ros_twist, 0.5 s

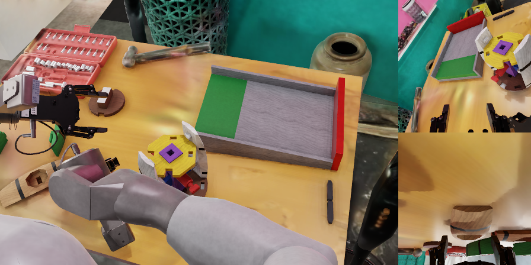R 413 157 31, 52 38 -77, -60 80 0, 69. L 455 114 178, 42 -78 -47, -85 -15 -51, 59. Camera 12 -202 725, 60 17 -78, 19 -98 -8

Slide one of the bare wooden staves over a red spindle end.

right_twist: {linear: {x: 0.017, y: 0.013, z: -0.025}, angular: {x: 0.00, y: 0.00, z: 0.00}}
right_gripper: {position: 0.070}
left_twist: {linear: {x: 0.000, y: 0.000, z: 0.000}, angular: {x: 0.00, y: 0.00, z: 0.00}}
left_gripper: {position: 0.059}
